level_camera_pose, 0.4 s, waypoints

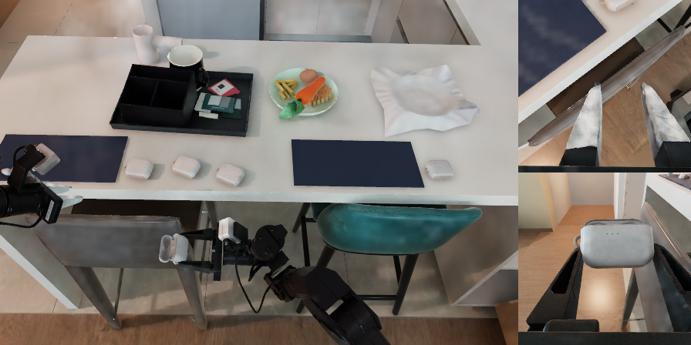R -140 751 371, -100 -10 -2, -2 0 100, 59. L -373 674 457, 44 68 59, 80 0 -60, 34. Camera 751, 2 79 61, 100 -2 0
R465688343400490498498500600059 L407669364544568559580500440034

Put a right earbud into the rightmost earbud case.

R465687343401490498498499600019 L384670375516551584598501480035
